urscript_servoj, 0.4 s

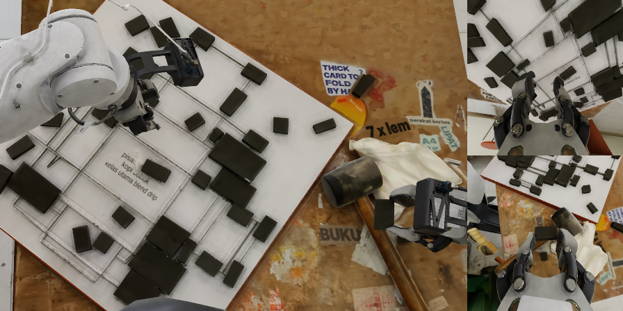R joints 9 -43 -34 -72 -57 -57 -34, 423 -166 109, -15 79 -59, 98 19 0, 42. L joints 28 -37 -28 -97 20 -13 -75, 442 249 105, 15 -17 -97, -76 -64 0, 35. Camera 184 4 981, 27 10 -96, 35 -94 0
servoj([0.1505, -0.7449, -0.5960, -1.2525, -1.0019, -0.9989, -0.5848]) # right
rq_move(166) # right
servoj([0.4941, -0.6375, -0.4875, -1.6855, 0.3578, -0.2246, -1.3111]) # left
rq_move(182) # left

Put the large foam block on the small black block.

servoj([0.2132, -0.8400, -0.7631, -1.0799, -1.3561, -0.9836, -0.9662]) # right
rq_move(188) # right
servoj([0.4433, -0.5665, -0.4107, -1.6490, 0.3254, -0.3689, -1.2911]) # left
rq_move(183) # left
